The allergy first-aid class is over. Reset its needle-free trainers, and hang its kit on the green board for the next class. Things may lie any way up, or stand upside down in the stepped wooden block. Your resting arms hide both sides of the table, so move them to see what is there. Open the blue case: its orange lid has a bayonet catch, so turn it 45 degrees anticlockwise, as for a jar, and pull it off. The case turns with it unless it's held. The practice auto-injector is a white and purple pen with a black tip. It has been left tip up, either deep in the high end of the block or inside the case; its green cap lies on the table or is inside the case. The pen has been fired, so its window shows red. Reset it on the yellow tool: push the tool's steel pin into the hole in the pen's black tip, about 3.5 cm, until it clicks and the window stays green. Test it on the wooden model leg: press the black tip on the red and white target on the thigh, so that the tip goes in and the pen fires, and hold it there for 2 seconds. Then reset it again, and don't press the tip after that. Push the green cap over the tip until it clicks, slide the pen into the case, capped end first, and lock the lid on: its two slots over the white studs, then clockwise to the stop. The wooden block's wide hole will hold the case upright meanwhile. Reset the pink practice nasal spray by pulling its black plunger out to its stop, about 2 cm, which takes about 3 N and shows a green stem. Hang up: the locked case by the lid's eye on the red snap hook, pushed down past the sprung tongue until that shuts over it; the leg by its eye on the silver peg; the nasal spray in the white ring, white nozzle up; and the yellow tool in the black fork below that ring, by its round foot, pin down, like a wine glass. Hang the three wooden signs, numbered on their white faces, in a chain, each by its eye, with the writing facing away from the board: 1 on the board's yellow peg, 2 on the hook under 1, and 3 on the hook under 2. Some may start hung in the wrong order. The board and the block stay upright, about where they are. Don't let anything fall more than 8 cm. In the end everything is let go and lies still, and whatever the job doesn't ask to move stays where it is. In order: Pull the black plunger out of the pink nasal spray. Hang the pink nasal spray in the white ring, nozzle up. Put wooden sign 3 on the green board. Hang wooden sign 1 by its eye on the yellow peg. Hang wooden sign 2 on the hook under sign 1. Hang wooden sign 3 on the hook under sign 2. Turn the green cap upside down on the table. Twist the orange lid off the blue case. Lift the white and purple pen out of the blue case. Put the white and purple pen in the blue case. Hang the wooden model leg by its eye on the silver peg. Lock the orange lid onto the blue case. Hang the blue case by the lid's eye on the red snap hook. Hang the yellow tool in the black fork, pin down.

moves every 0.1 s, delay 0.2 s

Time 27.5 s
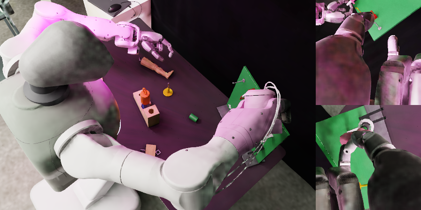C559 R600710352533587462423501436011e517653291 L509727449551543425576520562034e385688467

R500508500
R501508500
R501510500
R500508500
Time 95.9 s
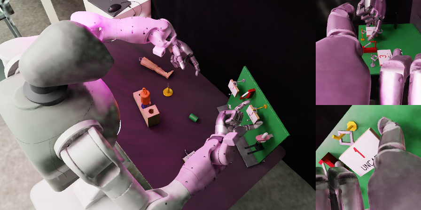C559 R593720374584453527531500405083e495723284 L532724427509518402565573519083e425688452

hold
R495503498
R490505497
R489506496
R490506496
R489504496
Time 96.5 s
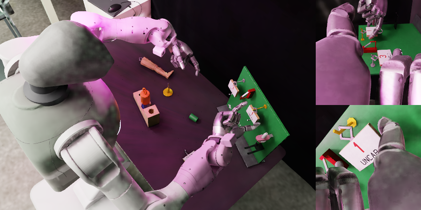C559 R590721373584453527531500405083e494723283 L532724427509518402565573519083e425688452

R488501496
R489501496
R490501496
R492501497
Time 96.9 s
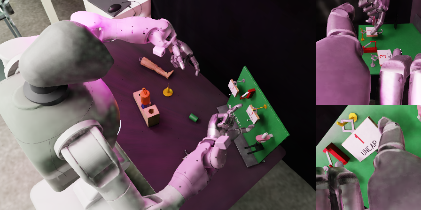C559 R585722371584453527531500405083e491723279 L532724427509518402565573519083e425688452

R485486495
R476471492
R486483495
R498498499
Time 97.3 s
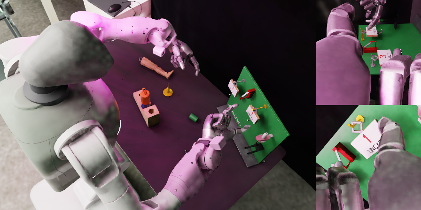C559 R579718369584453527531501405083e488721275 L532724427509518402565573519083e425688452

hold
hold
R501501498501502501500e499501500
R504503493505507505500e495506503
R507508486510513509500e489513507
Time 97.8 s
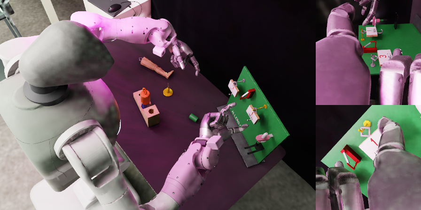C559 R577715368584453527531501405083e487720272 L532724427509518402565573519083e425688452

R508516479513519514500e484519510
R506527473516524521500e480522513
R499541469518526527500e476524516
R489555469518527533500e472524519
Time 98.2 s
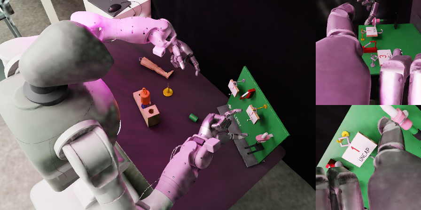C559 R580721361595468498505520402083e481726275 L532724427509518402565573519083e425688452

R476567474517526539500e470523521
R460573483518523542500e469521522
R446572494518520543500e469518522
R437565504516516542500e471514521
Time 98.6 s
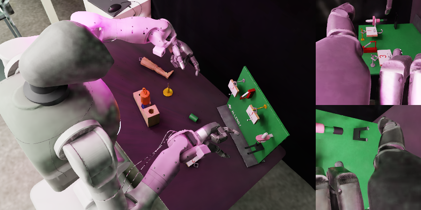C559 R569751347582535455445530422083e468737284 L532724427509518402565573519083e425688452

R434552512515511538500e473511519
R439536516513508532500e477508516
R452523515510505524500e484505513
R472511510506503514500e491503508
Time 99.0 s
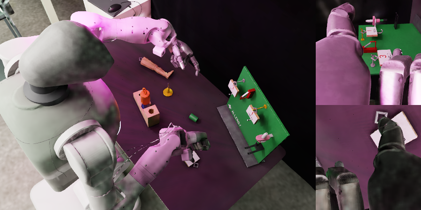C559 R545773351543579456422508438083e458742291 L532724427509518402565573519083e425688452

R490503504502501505500e497501504
hold
hold
hold
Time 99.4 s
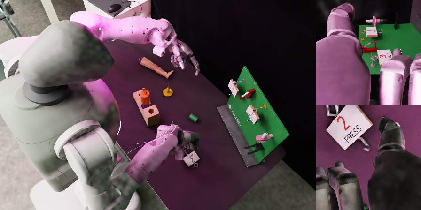C559 R534777354527588461419498441083e454743295 L532724427509518402565573519083e425688452

hold
R501501499500500500494
R502502498500500500494
R501503498
R501503498e494502505
R502503499e494502506
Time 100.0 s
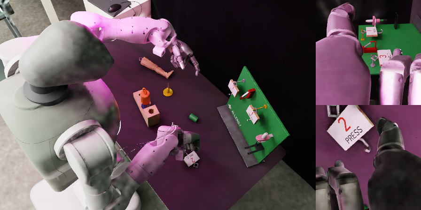C559 R535778354527588461419498441079e454743295 L532724427509518402565573519083e425688452

R500502500
R501501499
R502502498
R501503498
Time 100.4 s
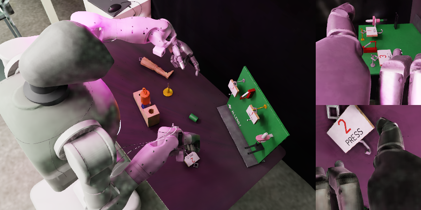C559 R535779353527588461419498441079e452743296 L532724427509518402565573519083e425688452

R501502498
R502502498
R501502499500501499500
R501502499
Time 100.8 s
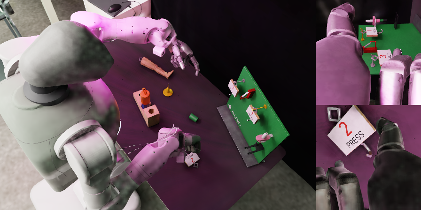C559 R536780352527588461419498441079e452743296 L532724427509518402565573519083e425688452

R501502498
R502502498
R502503498
R502502498
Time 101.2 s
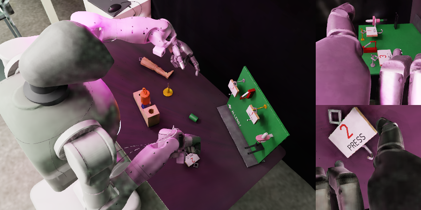C559 R536781352527588460419499442079e451743296 L532724427509518402565573519083e425688452

hold
R501502499
R502503499
R502502498
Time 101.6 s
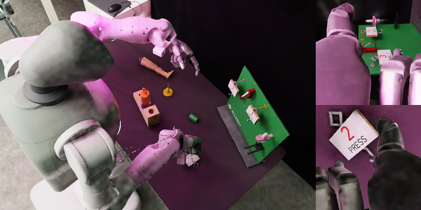C559 R537782351527588460419499442079e451743296 L532724427509518402565573519083e425688452

R502502498
R501502498
R501501499
R501502499
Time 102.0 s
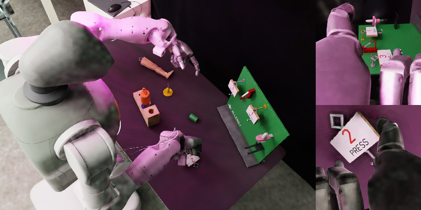C559 R537783350527588460419499442079e451743296 L532724427509518402565573519083e425688452

R501502499
hold
R500501500
hold
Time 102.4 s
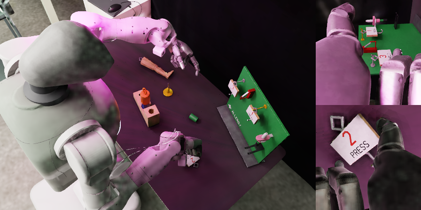C559 R538784350527588460419499442079e451743296 L532724427509518402565573519083e425688452

R500501500
R500501500
R500501500
R500502500
hold
R500501500
R500501500
R500502500
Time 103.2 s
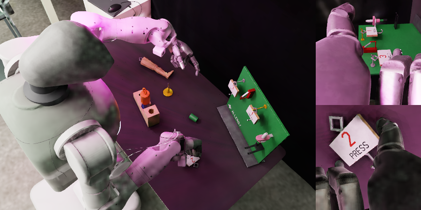C559 R538784350527588460419499442079e451743296 L532724427509518402565573519083e425688452

hold
hold
R500501500
R500502500
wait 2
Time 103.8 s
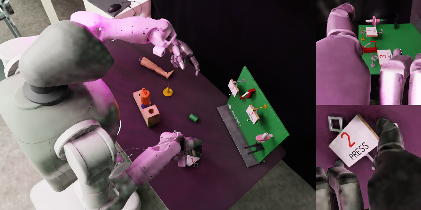C559 R538785350527588460419499442079e451743296 L532724427509518402565573519083e425688452

R501501500
R501502500
R500500500
hold
hold
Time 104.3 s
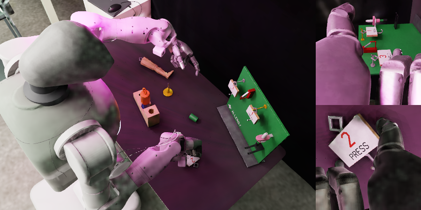C559 R538785350527588461419499442078e451743296 L532724427509518402565573519083e425688452

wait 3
R500500500500500500460
R500500500500500500460
R500500500500500500460
R500500500500500500460
R500500500500500500460
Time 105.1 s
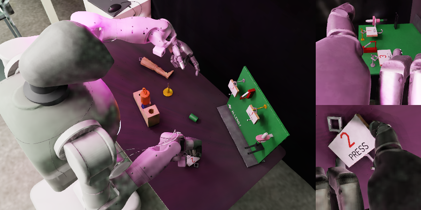C559 R538785350527588460419499442062e451743296 L532724427509518402565573519083e425688452

R500497500
R500494500
R501482500
R501470500
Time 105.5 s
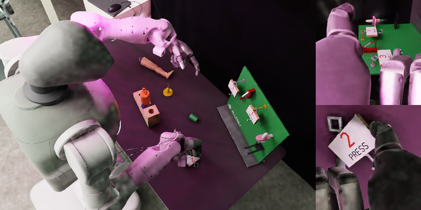C559 R538784350527588460419499442062e451743296 L532724427509518402565573519083e425688452

R501482500
R500496500
hold
hold
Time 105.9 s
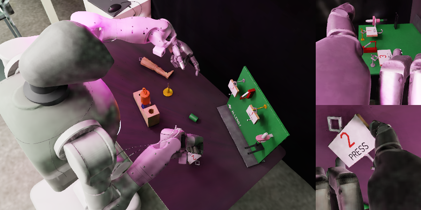C559 R538776350527588460419499442062e454743294 L532724427509518402565573519083e425688452

hold
R502500502500499499490e502500500
R507499508498498496490e507500501
R513497515496496492490e515500502
R519495520495494489490e521499502
R523493525493493485490e527498502
